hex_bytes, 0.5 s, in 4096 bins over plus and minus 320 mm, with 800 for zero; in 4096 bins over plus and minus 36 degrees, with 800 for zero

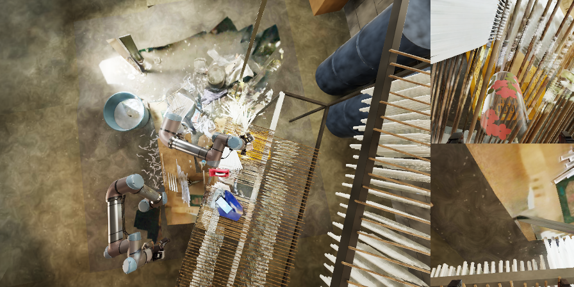R -382 1086 -739, 44 87 -23, 43 2 90, 88. L 237 1023 57, 42 91 1, -1 0 100, 88. Camera 1510, 0 100 7, 100 0 0

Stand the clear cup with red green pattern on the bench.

8008008008008008000008127DF992800800800000
